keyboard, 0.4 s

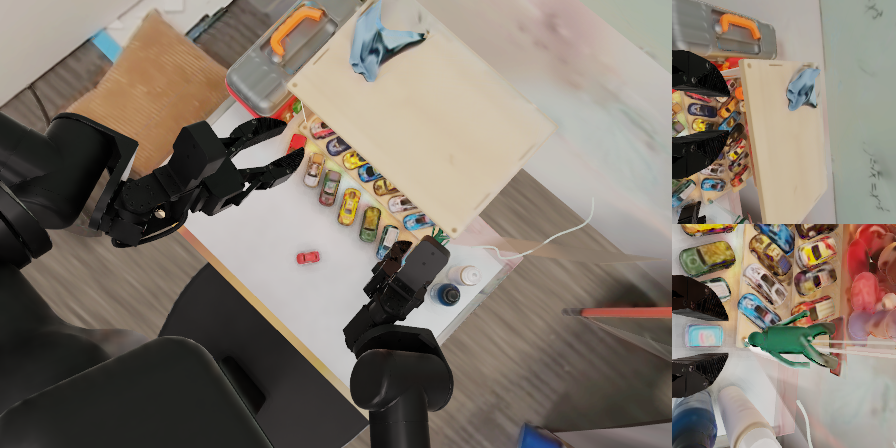R 131 1056 39, 35 84 42, 77 0 -64, 35. L -77 829 190, 69 55 47, 57 -2 -82, 36. Camera 1097, -1 100 9, 100 1 0

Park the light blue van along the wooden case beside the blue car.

R> a18 r47 s8
